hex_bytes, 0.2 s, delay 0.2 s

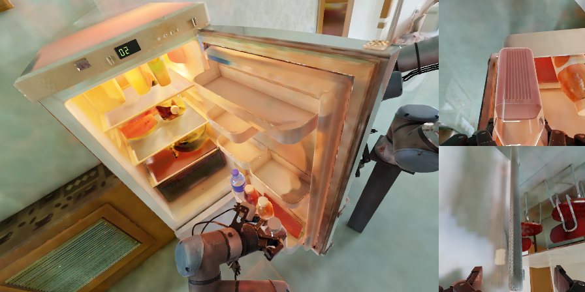R 234 568 363, -24 50 -83, 96 0 -28, 88. L 17 645 253, 68 63 38, -49 0 87, 55. Camera 808, -18 68 71, 97 25 0

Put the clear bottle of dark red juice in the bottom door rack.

80080080080080080000B7BE8098597FF810800D29
